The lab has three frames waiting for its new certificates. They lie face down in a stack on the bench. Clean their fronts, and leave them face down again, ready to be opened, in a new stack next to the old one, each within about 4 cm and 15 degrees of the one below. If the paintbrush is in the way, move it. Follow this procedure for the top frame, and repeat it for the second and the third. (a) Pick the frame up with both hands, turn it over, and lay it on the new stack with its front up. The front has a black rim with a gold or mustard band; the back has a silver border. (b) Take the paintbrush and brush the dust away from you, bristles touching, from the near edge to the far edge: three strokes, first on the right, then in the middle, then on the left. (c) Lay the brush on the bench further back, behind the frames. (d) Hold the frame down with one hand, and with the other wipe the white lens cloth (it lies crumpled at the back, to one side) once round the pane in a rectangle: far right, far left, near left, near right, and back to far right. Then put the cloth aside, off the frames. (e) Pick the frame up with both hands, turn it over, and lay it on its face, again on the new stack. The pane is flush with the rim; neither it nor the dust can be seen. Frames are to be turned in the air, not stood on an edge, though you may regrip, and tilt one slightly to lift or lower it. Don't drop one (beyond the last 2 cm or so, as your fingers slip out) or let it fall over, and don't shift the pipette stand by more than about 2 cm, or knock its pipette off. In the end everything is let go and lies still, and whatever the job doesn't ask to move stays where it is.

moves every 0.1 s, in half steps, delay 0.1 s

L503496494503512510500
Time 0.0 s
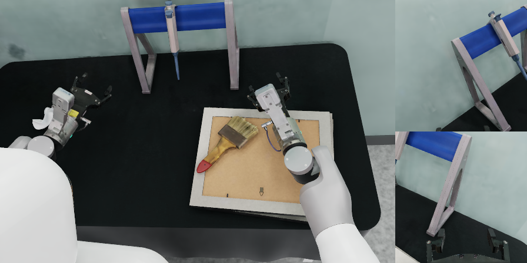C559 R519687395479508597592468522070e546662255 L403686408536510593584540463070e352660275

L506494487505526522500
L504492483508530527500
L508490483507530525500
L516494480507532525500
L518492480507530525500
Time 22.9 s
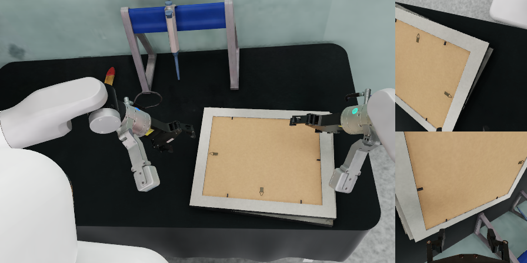C559 R540689359454578542414449500070e575618255 L465693357546588514414548481068e361622320

R531516431492486473500 L534510465510534513500
R522512451495490480500 L521506479505522509500
R517514457492492487500 L514506486505518507500
R517516457489494489500 L513508490505518507500
R517514459489496491500 L513510488505518507500
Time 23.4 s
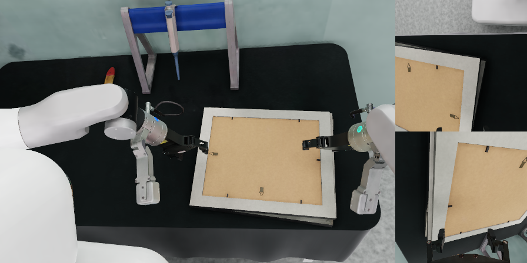C559 R546692346466588534406466494070e577611249 L471694349541591509409541505068e369621323

R516512468491496491500 L509508493505514505500
R513510472493496493500 L505506493504512503500
R507512479492498497500 L503506496504512503500
R506514483488498500500 L504506498505512505500
R505514489488500502500 L504506498505512505500
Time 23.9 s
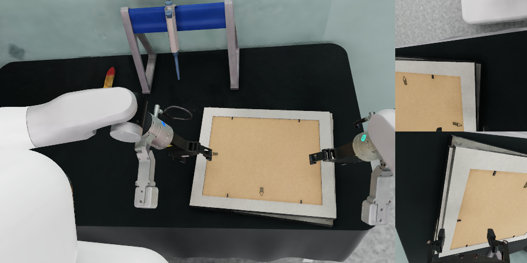C559 R550695339470592525405470494070e577610248 L473696347538592508408536517068e372620325

R503510494490500503500 L504506498503512506500
R503510494490500503500 L504508498503512506500
R503510494490500501500 L504508499504512503500
R501506496494500501500e500496512 L502506500502508502500
Re501490506
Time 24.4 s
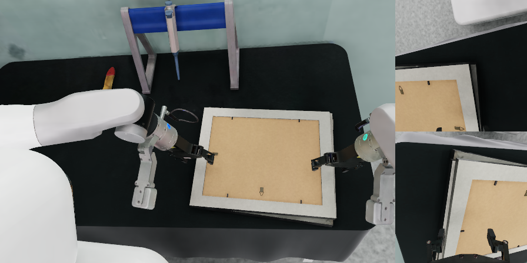C559 R550698336468593516405468496070e577613251 L474697347535593507409533527068e375620326

R502498502
R502498504
hold
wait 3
R498504500495502495500 L500506500497500506500
R496510501491502489500 L500512500494498513500
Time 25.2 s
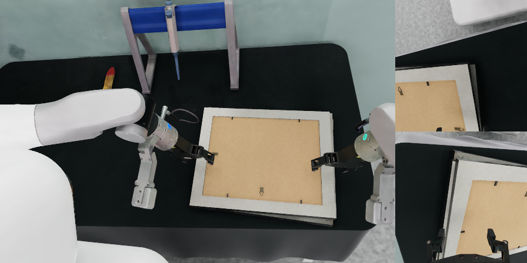C559 R551698336469594515405469497070e577612252 L474698347534594506409532527068e376619326

R491512505489500489500 L504512501494498515500
R491510507489500491500 L504512501494498515500
R495512505493500493500 L502514500495500511500
R499510504495500493500 L502514500497500506500
R498512502495500495500 L498516500497498506500
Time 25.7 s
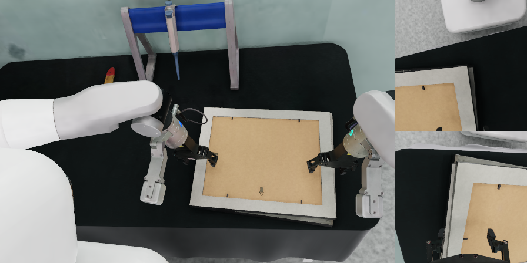C559 R550701337477597507403477501070e576614258 L474701347524597502406523525068e384619328

R498514502496500497500 L500516498497498506500e521488505
R500516500496500497500 L500518498495500507500e521486505
R500516498495500495500 L499514504497500506500
R498514498495500495500 L498514502
R496514501495500495500 L500516498497500504500
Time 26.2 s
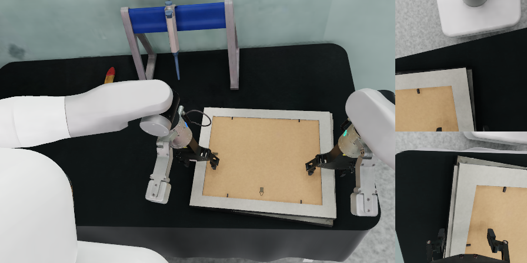C559 R550705337481598504402481502070e575615261 L474705347519598499405519524068e389618328

R498514500496500497500 L500518498497500506500
R498514500496500497500e496490519 L500516498497498506500e522492501
R500514500e498488516 L500514498e516490502
R500510502 L499512504
R500510502 L498512502
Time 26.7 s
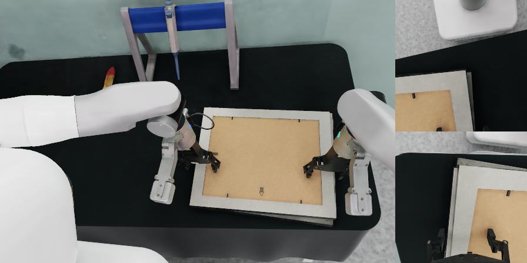C559 R550708336484599500401484503070e574614265 L474708347516599496404516523068e393617328

R498510500 L498512500
R498512498 L500512498
R500500500 L500500500
L500500500
hold
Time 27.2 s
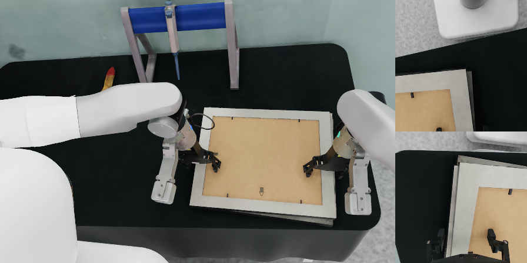C559 R550709337484599501401484503070e574614265 L475709347516599497404516523068e393618328

hold
R500504500 L500504500
R500508500 L500508500
R500508500 L498506498
R500506498 L498506498
